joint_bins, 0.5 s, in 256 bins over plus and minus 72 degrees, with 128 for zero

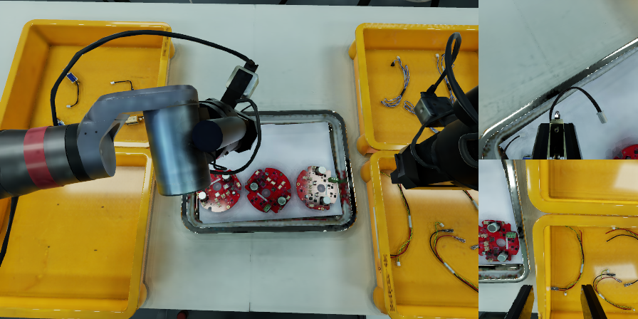R joints -31 -74 34 -128 -59 80 -35, 238 -271 138, -1 0 -100, 4 -100 0, 47. L joints -55 39 -66 -105 16 62 34, 355 27 76, 47 -26 -85, -48 -88 0, 13. Camera 125 11 589, 29 1 -96, 2 -100 -1

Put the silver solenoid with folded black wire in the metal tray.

128 128 128 128 128 128 128 254 135 118 127 146 118 117 130 140
